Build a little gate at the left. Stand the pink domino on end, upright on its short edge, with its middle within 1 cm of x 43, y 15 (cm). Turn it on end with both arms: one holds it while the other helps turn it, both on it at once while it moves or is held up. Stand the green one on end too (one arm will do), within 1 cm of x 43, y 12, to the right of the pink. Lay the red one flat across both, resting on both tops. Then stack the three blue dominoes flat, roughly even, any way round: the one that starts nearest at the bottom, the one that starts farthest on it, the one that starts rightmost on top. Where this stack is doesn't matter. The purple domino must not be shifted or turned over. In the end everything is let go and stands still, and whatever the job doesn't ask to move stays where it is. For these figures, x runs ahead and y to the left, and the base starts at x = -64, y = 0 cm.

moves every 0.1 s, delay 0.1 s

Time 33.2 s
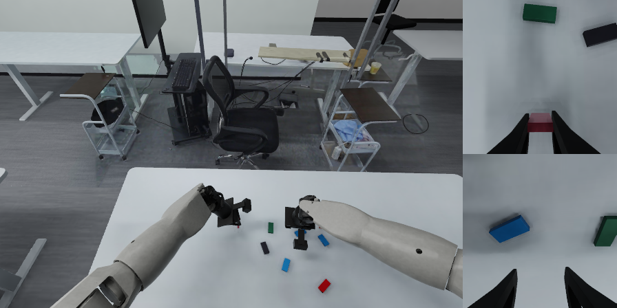C547 R565710353503597526401500513044e634618266 L513713355554584500499500400020e436639262 E500547

R499502497
R499502498
hold
hold
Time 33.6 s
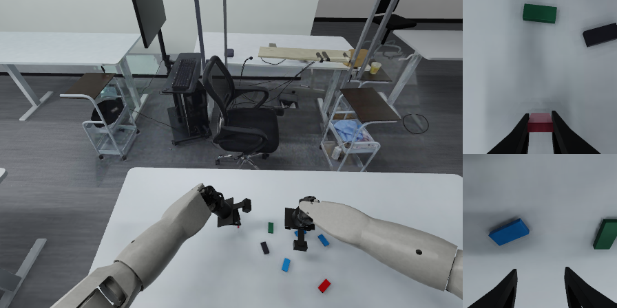C547 R565711353503597525401500513044e634618266 L513713355554584500499500400020e436639262 E500547

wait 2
L500503499
L500506498500500501500
L501508498
L501508497
L501505498
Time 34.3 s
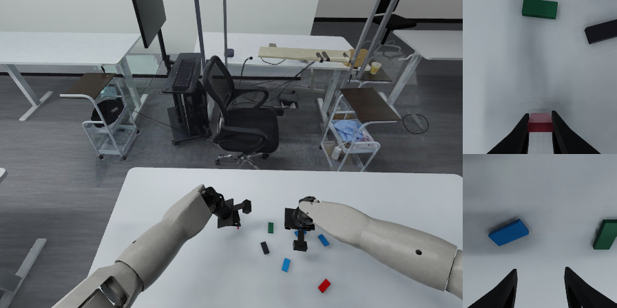C547 R565711353503597526401499513044e634618266 L513715355553585500500500400020e437639262 E500547

L500503499
L500504499
L500504499
L501504499
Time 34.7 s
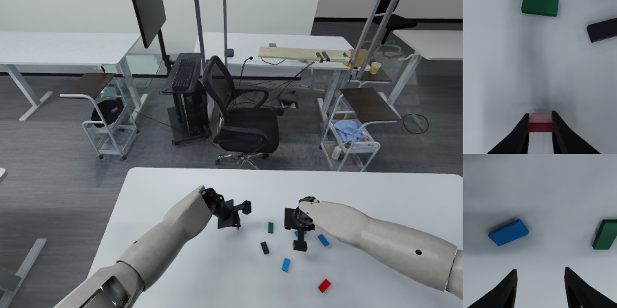C547 R565711353503597526401499513044e634618266 L513716355553585500500500400020e438639262 E500547

L501504499
L501504499
L501504499
L500504499
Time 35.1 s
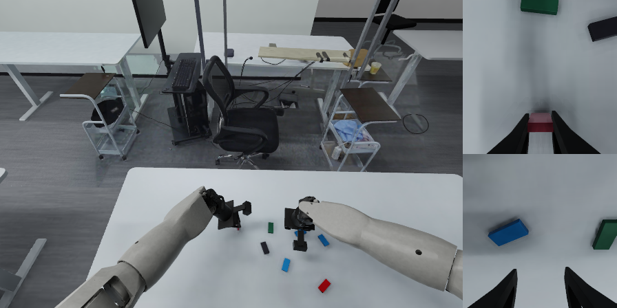C547 R565711353503597526401499513044e634618266 L513717355553585500500500400020e438639262 E500547

L500505499
L499505499
L500500500
L500500500
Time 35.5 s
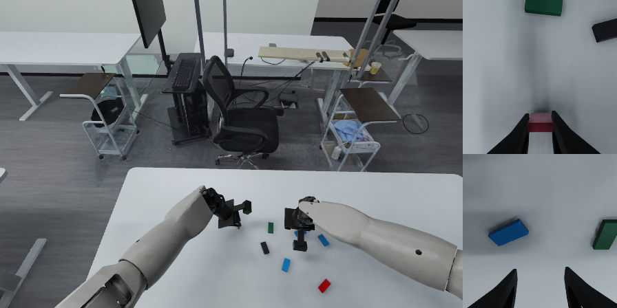C547 R565711353503597526401499513044e634618266 L513717356553585500500501400020e439639263 E500547

hold
hold
R495500500 L500501499500500500519
R489500500501499499500 L500501498500500500519
R473506500502499499500 L500501499500500500514
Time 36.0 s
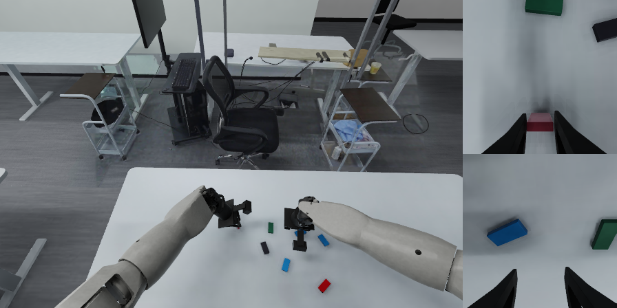C547 R564711353503597526401499513044e633619266 L513717356553585500500501400031e439639263 E500547

R460510499503500500500
R455513499 L497492500
R459516497501500500500 L495483500
R475514499 L488466500
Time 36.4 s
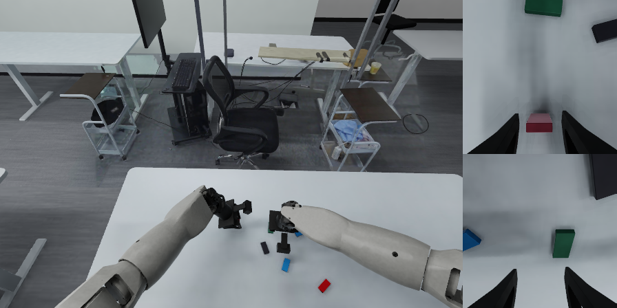C547 R548715353502595530401499512044e624624269 L514715356553585500499501400038e437638262 E500547

R483510499501500500500 L480456501
R495505501 L462462503500499498500
R502503501 L447474504500499496500
R502502501 L434490502500499495500
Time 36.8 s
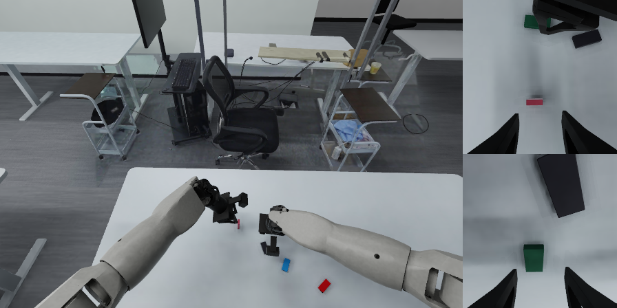C547 R543718352502595530401499512044e619626270 L505699356557582500498501400038e426636259 E500547

R502501501 L428501498500499495500
R502501500 L434506495499499496500
L441505496498499496500
L455502498499500497500
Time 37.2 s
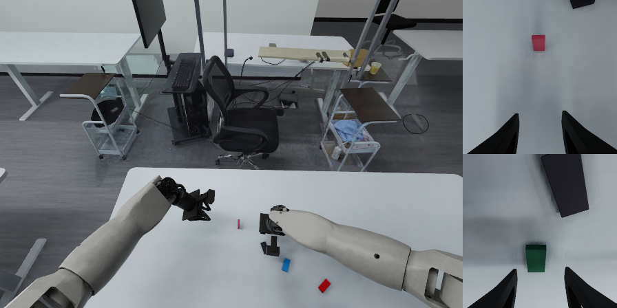C547 R543718352503595530401499512044e619626270 L482700355561579500499501400038e416633255 E500547

L465499501500500497500
L478500500
L487498501
L494499501
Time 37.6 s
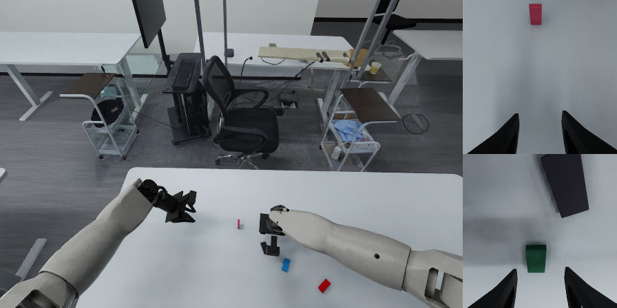C547 R543718352503595530401499512044e619626270 L470701355564577499499500400038e411631253 E500547

L497498501
L499498501
L499498501
L499498501
L499498501
L499498501
hold
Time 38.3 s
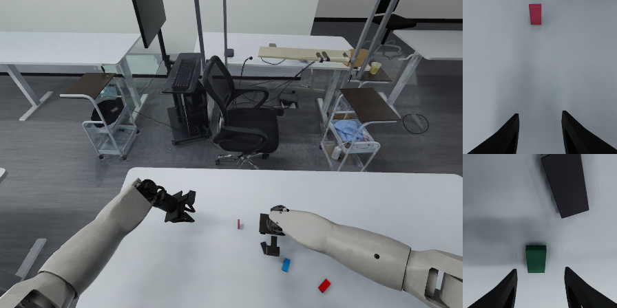C547 R543718352503595530401499512044e619626270 L470700355564577499499500400038e411631253 E500547

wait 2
R502505501
R503511502
R504514502500501499500
R502514500
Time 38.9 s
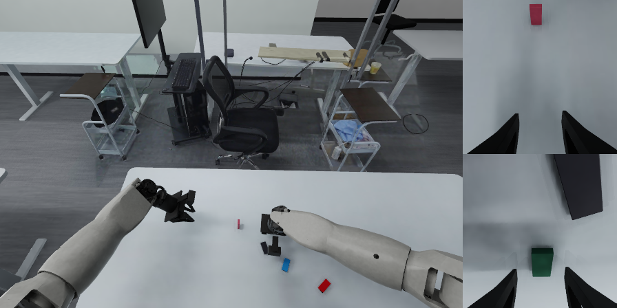C547 R546721353504595531401500513044e618627270 L470700355564577499499500400038e411631253 E500547

R497509499
R498505500
R499503501
R499503501
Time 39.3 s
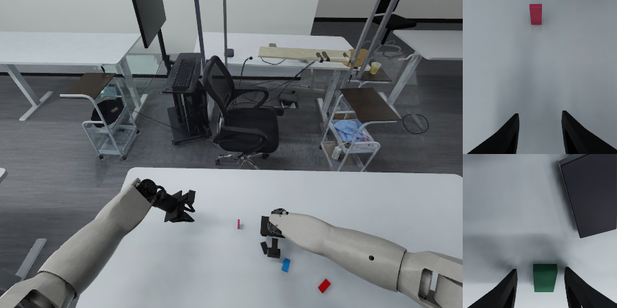C547 R546724353504595530401500513044e617628270 L470700355564577499499500400038e411631253 E500547

R500503501500500500469
R499503501500500501469
R501503500500501500481
R502503499500500500495
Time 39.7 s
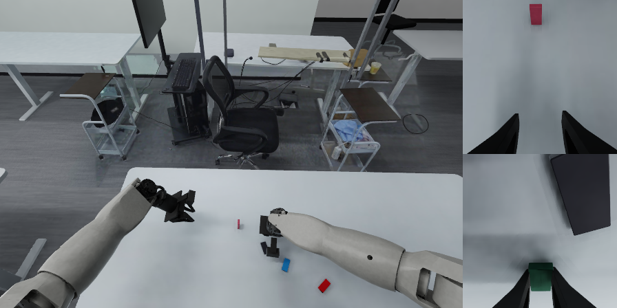C547 R545724354503595531401499513020e616628270 L469700355564577499499500400038e411631253 E500547

R502502498500500500495
R501503498499500500495
R500498498499500500505
R500493499
R498481500494506501500
R497470501489512502500
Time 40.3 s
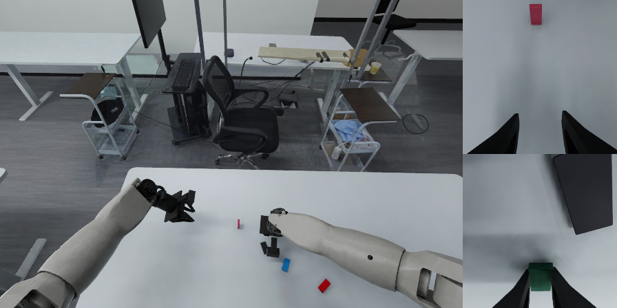C547 R546723351506596527401501517020e615628270 L469700355564577499499500400038e411631253 E500547

R489470505482518506500
R484475508478523508500
R479485510477525511500
R480493506477525513500
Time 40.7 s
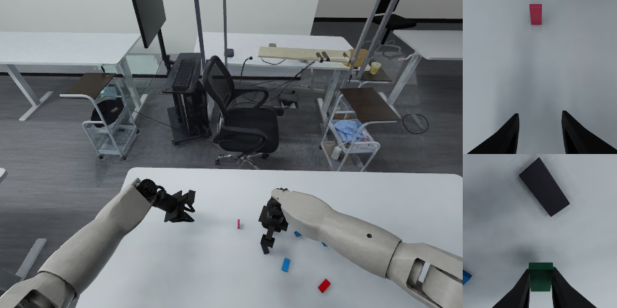C547 R542715352499600495411501546020e609628274 L469700355564577499499500400038e411631253 E500547

R483497504477526515500
R485498503478526517500
R486500503480526519500
R486501502481526520500
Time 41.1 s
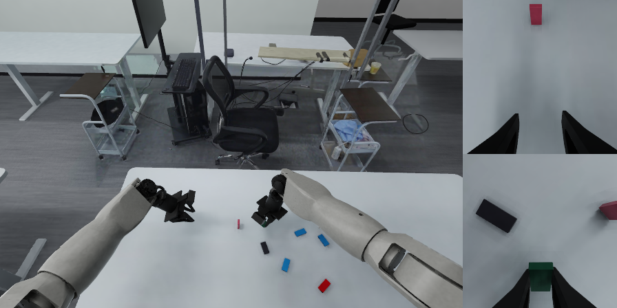C547 R536713354472592473431500572020e599630277 L469700355564577499499500400038e411631253 E500547

R485501501483526522500
R485501500485525524500
R485501500488525525500
R486502500490526526500
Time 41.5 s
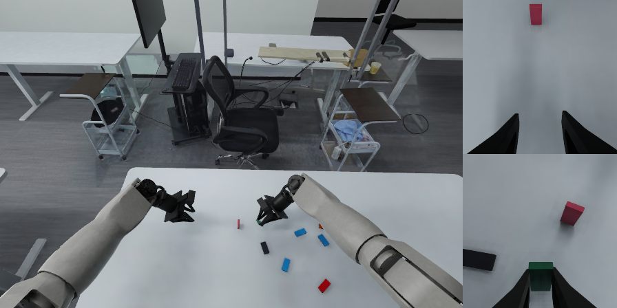C547 R531712356430566473466502594020e593634273 L469700355564577499499500400038e411631253 E500547

R487502499493523525500
R488503498495521523500
R487502498497516517500
R486500499499511513500
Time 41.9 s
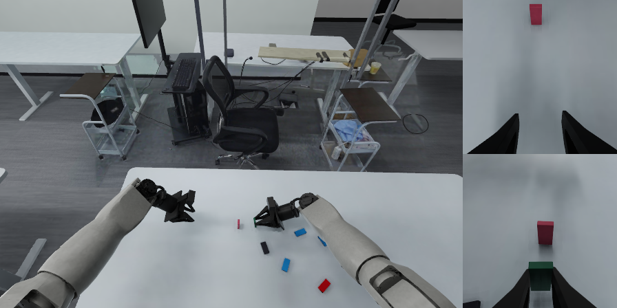C547 R527713356409541493494504600020e591639266 L469700355564577499499500400038e411631253 E500547

R488499500500506508500
R489497503500503504500
R493495506
R494494507
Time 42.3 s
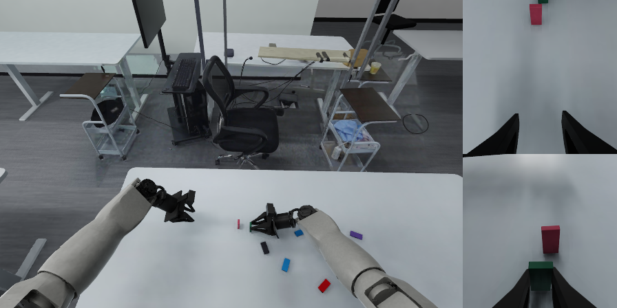C547 R523716353406533499501506600020e588642262 L469700355564577499499500400038e411631253 E500547

R496493507
R498494505
R499495505
R499495505
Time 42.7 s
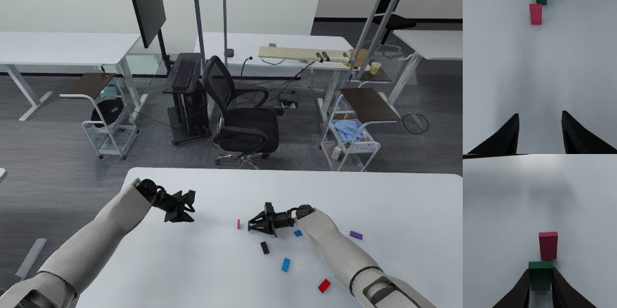C547 R522716354405532499501506600020e587642262 L469700355564577499499500400038e411631253 E500547

R499495505
R499494505
R499495504
R500497502
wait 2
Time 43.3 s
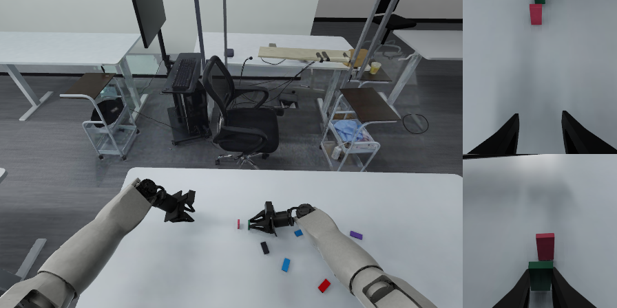C547 R522715355405532499501506600020e587642263 L469700355564577499499500400038e411631253 E500547

R497501501501500501500
R494502502
R490502502
R489503502500500501500
R494503501
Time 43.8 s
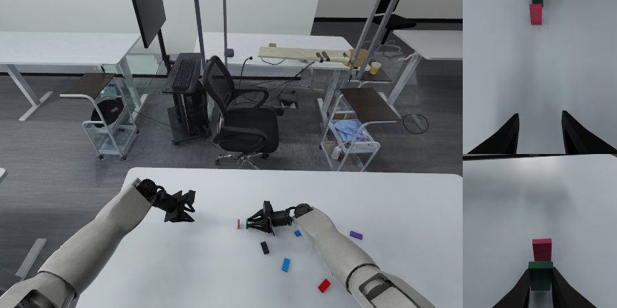C547 R519715356405531500502504600020e585641264 L469700355564577499499500400038e411631253 E500547

R497503500
R499503499
R500504500
R500503500
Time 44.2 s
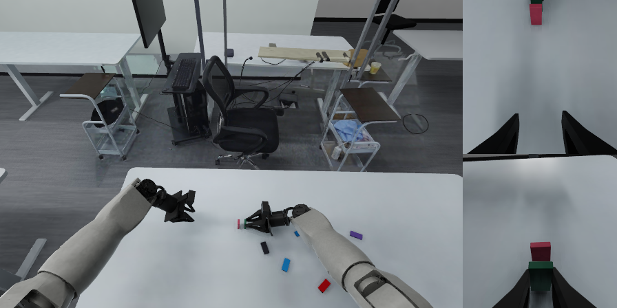C547 R519716356405530500502504600020e583641265 L469700355564577499499500400038e411631253 E500547

R499501500
R499500499500500501517
R499501499500500500517
R500502499500500500512
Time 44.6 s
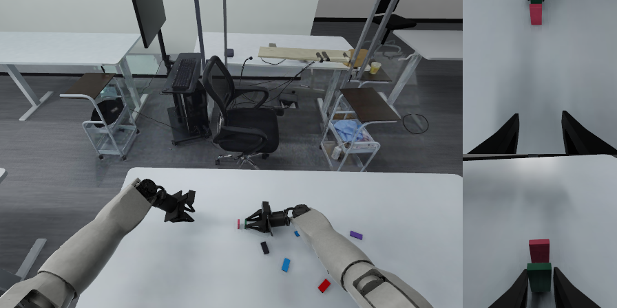C547 R519717356405530501502504600034e582641266 L469700355564577499499500400038e411631253 E500547

hold
hold
hold
hold
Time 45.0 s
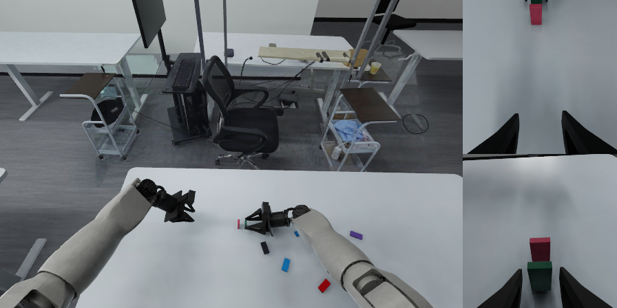C547 R519717356405530501502504600035e583641266 L469700355564577499499500400038e411631253 E500547

R503498500
R506496500
R514494499
R521491499
R528495493500498497500
R530498488500497495500
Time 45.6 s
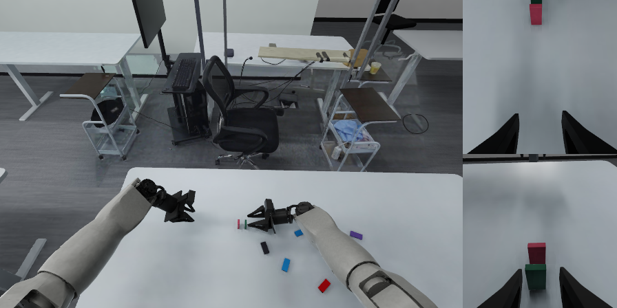C547 R524712357405530500501503600035e589641263 L469700355564577499499500400038e411631253 E500547

R537500475500492488510
R528502478500493490510
R536504471501490487506
R542507462502487482500
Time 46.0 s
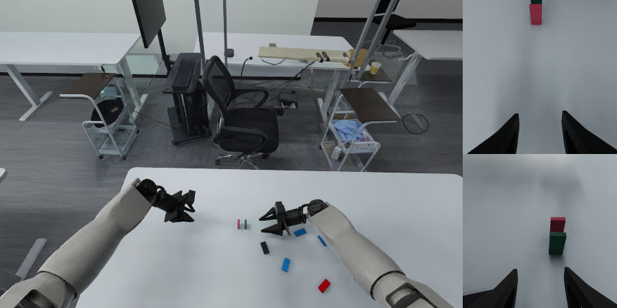C547 R536712350410543492492502600043e601641257 L469700355564577499499500400038e411631253 E500547

R533503469502489486500
R542505469503490485500
R529505477502492489500
R532501470504489487500
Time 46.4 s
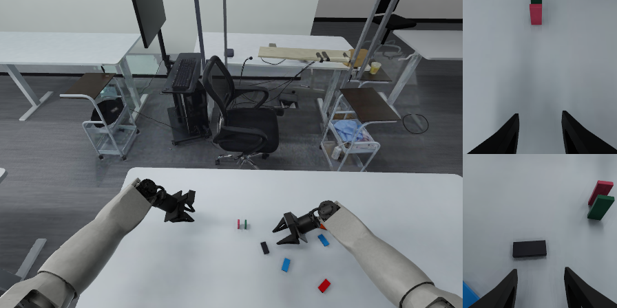C547 R549713338423561480475501597044e614640251 L469700355564577499499500400038e411631253 E500547

R525503478503493490500
R533503467504489487500
R527505476503492490500
R535503470506489487500
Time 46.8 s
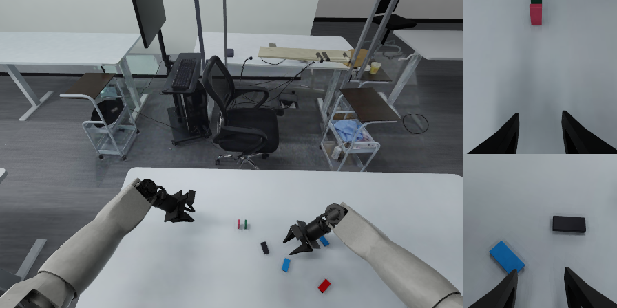C547 R559714327437573474463500593044e625636245 L469700355564577499499500400038e411631253 E500547

R526503478504493491500
R534501468506489487500
R542505463508488484500
R545504457509485483500
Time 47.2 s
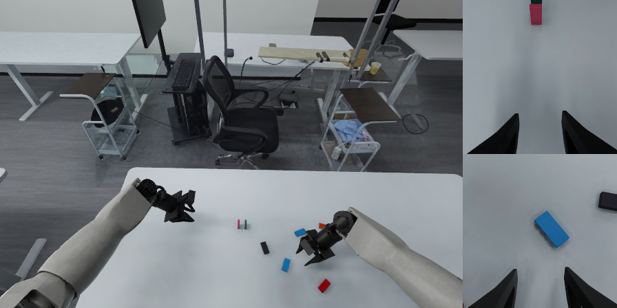C547 R568715320451583474452499588043e635632240 L469700355564577499499500400038e411631253 E500547

R542504464507489487500
R533503472506491490500e524484477
R521502481505494493500e514491483
R509502485503496496500
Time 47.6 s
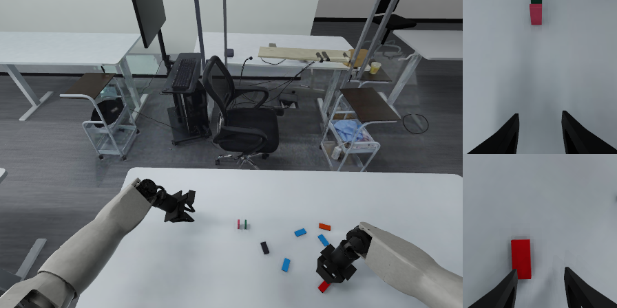C547 R584717307471593477439500579043e646625231 L469700355564577499499500400038e411631253 E500547

R502501492
R502500497
R502500499
hold
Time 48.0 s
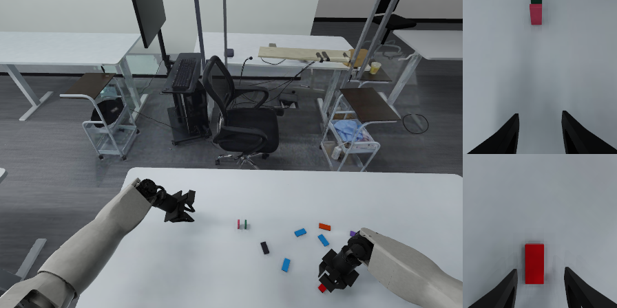C547 R584717304473594478437500578043e648624229 L469700355564577499499500400038e411631253 E500547

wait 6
R500503499
R500506498
R500512496
R500517494
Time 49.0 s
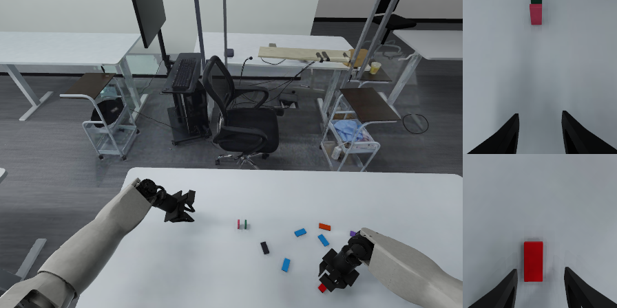C547 R585718305473594480437499578044e648624228 L469700355564577499499500400038e411631253 E500547

R500516493
R498511493
R498507497
R500506499
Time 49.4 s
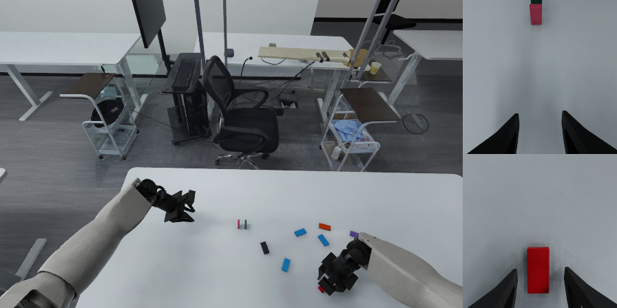C547 R585722303473594480438499578044e647625228 L469700355564577499499500400038e411631253 E500547

R500505500
R499505500
R499505499
R499505498
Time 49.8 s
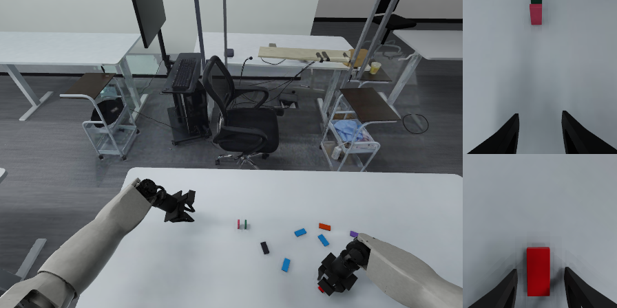C547 R585723303473594480438499578044e646626228 L469700355564577499499500400038e411631253 E500547

R499504499499500501470
R499504499499500500470
R497504502501501501481
R493504505503501502494
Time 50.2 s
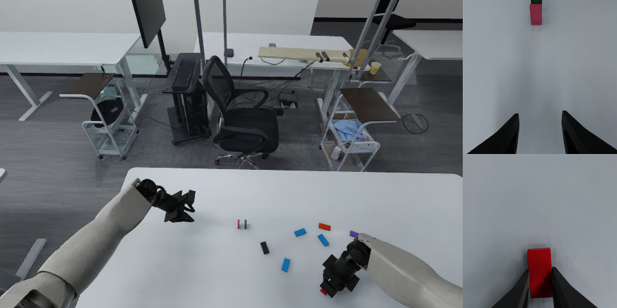C547 R587724301475594476436503577020e646626228 L470700355564577499499500400038e411631253 E500547

R493504504502501502494
R494504504502501502494
R494500504502502502504
R493496504502502502500
R481481512502506502500
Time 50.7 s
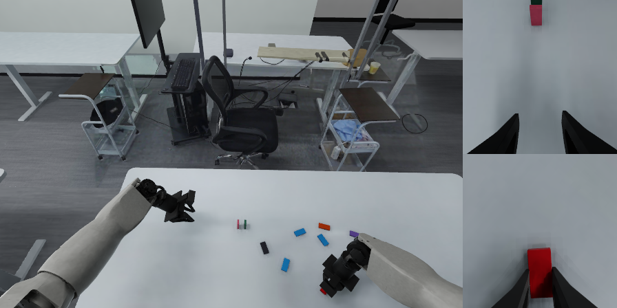C547 R586724302474594477437502577020e646626228 L469700355564577499499500400038e411631253 E500547

R473468517501509501500
R455462526500514501500
R444462538501519501500
R434472543501520502500
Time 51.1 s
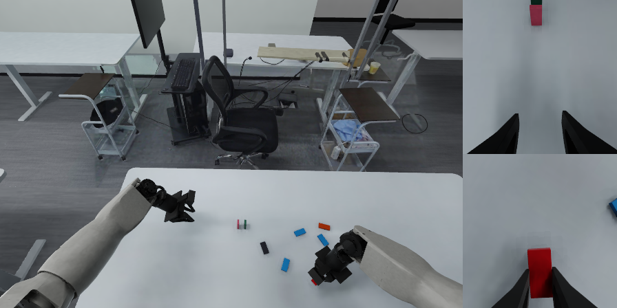C547 R576714309472594482451502587020e643628230 L469700355564577499499500400038e411631253 E500547

R431482541500520502500
R433491539500520502500
R458497524500512501500
R460500523500512501500
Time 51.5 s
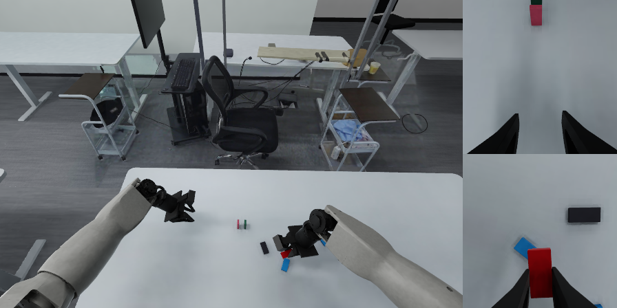C547 R551706325466594492477500597020e628637239 L469700355564577499499500400038e411631253 E500547

R477501517499509500500
R465501523499513500500
R452498531500516501500
R459496524501512502500
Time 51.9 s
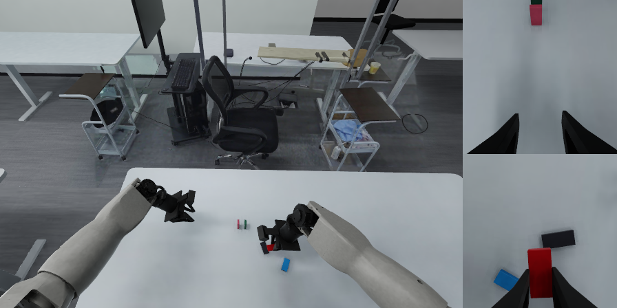C547 R538708333467594497497502600020e616642244 L470700355564577499499500400038e411631253 E500547

R462496519500508502500
R470499520499511500500
R475503521499510500500
R473500516500505501500
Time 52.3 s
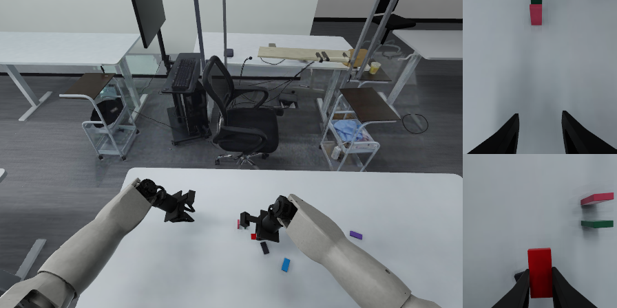C547 R527708340467594501510502600020e604645249 L469700355564577499499500400038e411631253 E500547

R483500513
R491501512
R497503510
R497504509e488501503
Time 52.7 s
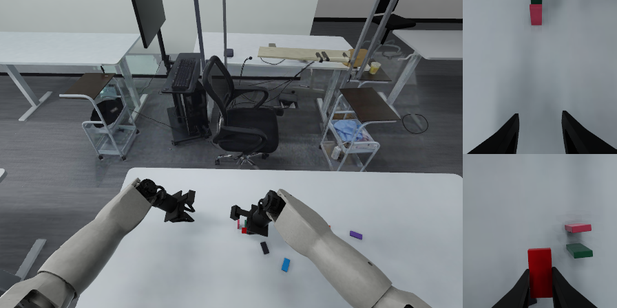C547 R521708345466594503513502599020e597645252 L469700355564577499499500400038e411631253 E500547

R496503507e488502502
R492501503
R495501500
hold
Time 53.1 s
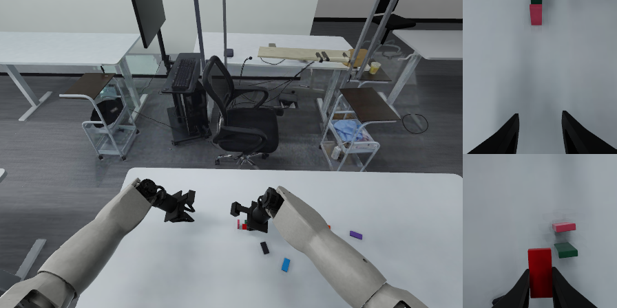C547 R521708348467594504514500599020e594645253 L469700355564577499499500400038e411631253 E500547

hold
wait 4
R498500502
R497500504
R493499509
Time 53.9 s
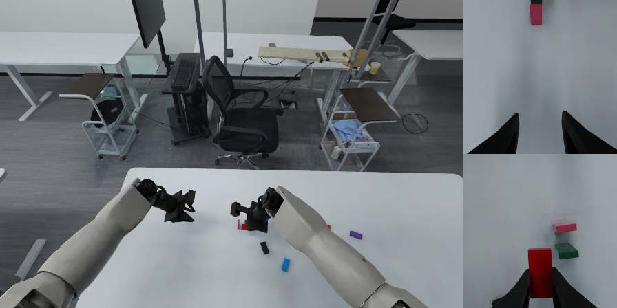C547 R521709349467594504514501599020e593645254 L469700355564577499499500400038e411631253 E500547

R490499513500499501500
R488498515
R489498515500498500500
R491502512
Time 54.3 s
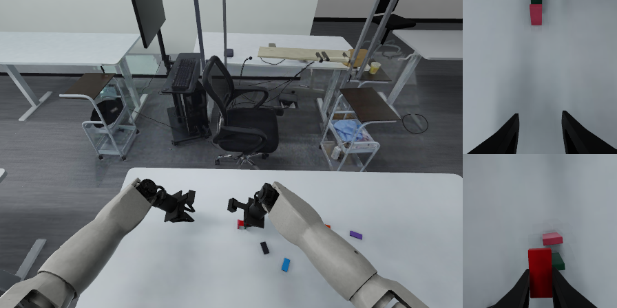C547 R517709354466594503512502599020e589644258 L469700355564577499499500400038e411631253 E500547

R493505509
R496507505
R498508503
R500507500
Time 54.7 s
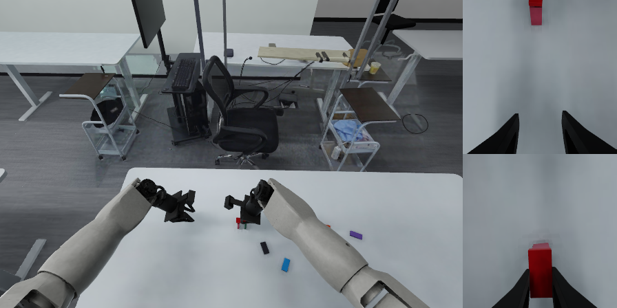C547 R515711356466594502511502599020e586643261 L469700355564577499499500400038e411631253 E500547

R500504501
R500503501
R499503500
R499502500
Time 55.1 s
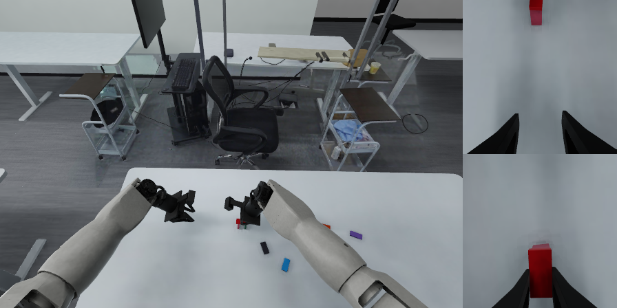C547 R515712356466594502511502599020e585643261 L469700355564577499499500400038e411631253 E500547

hold
R500501501501500500516
R501501500501500500516
R501501500500500500511
